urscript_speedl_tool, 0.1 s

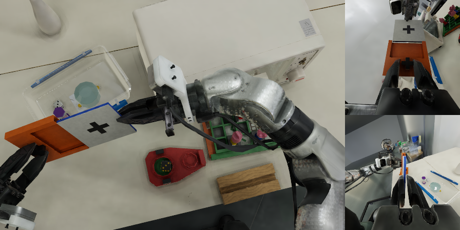R -74 578 150, -97 17 -18, -12 33 94, 4. L -218 619 101, 65 -5 76, 37 89 -26, 24. Camera 819, 0 97 26, 100 0 0

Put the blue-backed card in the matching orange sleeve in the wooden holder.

speedl(in_tool([-0.003, 0.004, 0.000, 0.00, 0.00, 0.00]), a=5) # right
rq_move(255) # right
speedl(in_tool([-0.004, 0.000, -0.002, 0.00, 0.00, 0.00]), a=5) # left
rq_move(255) # left
